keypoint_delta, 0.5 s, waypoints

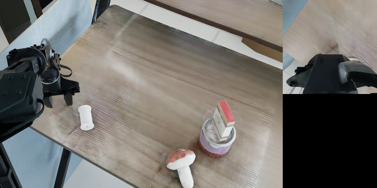R -182 578 398, -1 100 8, 99 0 16, 31. Camera 625, 0 81 58, 100 0 0

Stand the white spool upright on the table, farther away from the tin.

R573503415457466597493465613
